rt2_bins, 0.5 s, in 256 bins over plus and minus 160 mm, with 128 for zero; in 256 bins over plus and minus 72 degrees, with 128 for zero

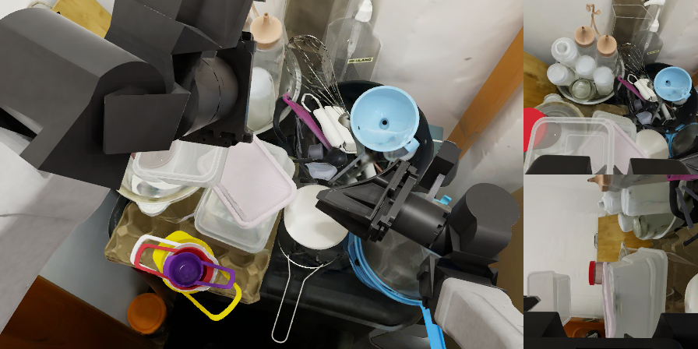R 383 -14 234, 30 95 -2, 8 -5 -100, 29. L 372 112 379, 72 4 -69, 8 -100 2, 5. Camera 125 -6 729, 48 15 -86, 28 -96 -1

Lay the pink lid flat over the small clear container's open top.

0 128 128 128 128 128 128 157 129 132 126 138 131 130 255
